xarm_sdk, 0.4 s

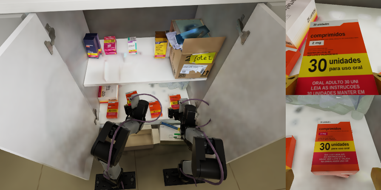R 364 -214 95, 85 0 -53, 0 -100 0, 94. L 414 62 100, 86 17 -49, 20 -98 2, 76. Camera -97 34 938, 57 -3 -82, -7 -100 -1
right.set_servo_cartesian([363.8, -214.1, 95.0, 179.9, -58.3, 0.3])
right.set_gripper_position(850)
left.set_servo_cartesian([414.1, 61.5, 100.0, 178.1, -60.7, 13.3])
left.set_gripper_position(689)

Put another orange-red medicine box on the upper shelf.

right.set_servo_cartesian([365.6, -214.4, 97.4, 179.8, -58.6, 0.4])
left.set_servo_cartesian([353.5, 66.8, 142.0, 181.8, -59.0, 10.2])
left.set_gripper_position(668)
